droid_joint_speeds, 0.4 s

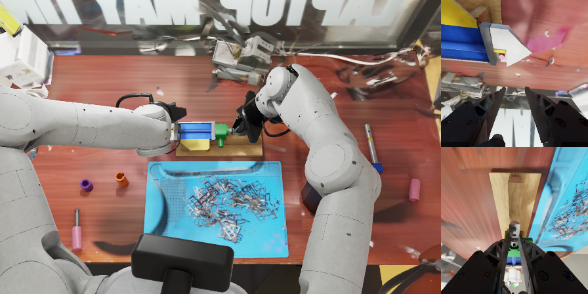R joints -3 -81 -42 -40 -116 5 -59, 524 -8 87, -9 49 -87, -98 -19 0, 16. L joints -14 -56 50 -101 34 20 -47, 539 202 127, 65 17 -74, -28 96 -3, 43. Camera 0 -62 1121, 41 7 -91, 17 -98 0

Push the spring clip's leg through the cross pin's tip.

[0.00, 0.00, 0.00, 0.00, 0.00, 0.00, 0.00, 1.00, 0.24, 0.34, 0.09, 0.29, -0.03, -0.30, 0.30, 0.46]
